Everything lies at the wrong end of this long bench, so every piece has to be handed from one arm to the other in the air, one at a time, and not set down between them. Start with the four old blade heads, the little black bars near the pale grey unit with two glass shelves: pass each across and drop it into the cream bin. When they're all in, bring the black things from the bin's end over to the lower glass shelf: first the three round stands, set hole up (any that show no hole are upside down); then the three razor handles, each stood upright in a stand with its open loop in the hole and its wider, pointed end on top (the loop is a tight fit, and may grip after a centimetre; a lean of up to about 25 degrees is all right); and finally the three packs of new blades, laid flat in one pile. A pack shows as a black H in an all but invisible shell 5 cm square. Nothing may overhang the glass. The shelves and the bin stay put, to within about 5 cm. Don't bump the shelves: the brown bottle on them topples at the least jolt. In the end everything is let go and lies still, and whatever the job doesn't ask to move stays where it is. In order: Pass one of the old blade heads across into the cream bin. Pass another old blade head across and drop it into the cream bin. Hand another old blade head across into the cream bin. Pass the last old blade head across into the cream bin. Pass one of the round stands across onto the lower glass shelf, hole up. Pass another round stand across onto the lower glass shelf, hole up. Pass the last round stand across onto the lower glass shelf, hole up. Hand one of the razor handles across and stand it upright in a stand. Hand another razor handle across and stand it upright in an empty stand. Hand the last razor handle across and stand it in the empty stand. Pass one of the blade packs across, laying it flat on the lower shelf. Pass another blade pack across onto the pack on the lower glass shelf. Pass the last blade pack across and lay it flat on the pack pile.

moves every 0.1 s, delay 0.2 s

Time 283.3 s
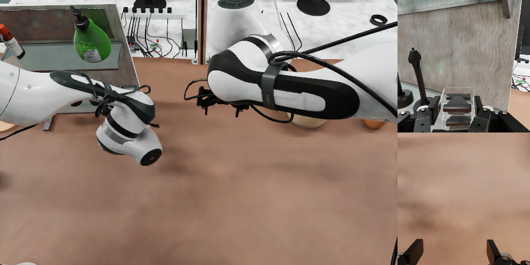C558 R520658363500600499600500492088e600566278 L424677404451519585587503550052e382578309

R497502502 L498504510502499497490
R497502501 L499507509502499497490
R498502501 L500508509502499497490
R498502501 L500507508502499497490
R498502501 L501504508502499497490
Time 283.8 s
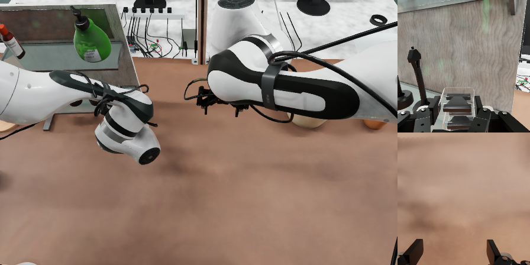C558 R520658363500600499600500492088e600566278 L423678405451519585587504550052e382579309

R498502501 L501501508503498497490
R498502501 L502499508503498497490
R498502501 L502498508503499497490
R498502501 L502498507503499497490
R498502500 L502498507503499497490
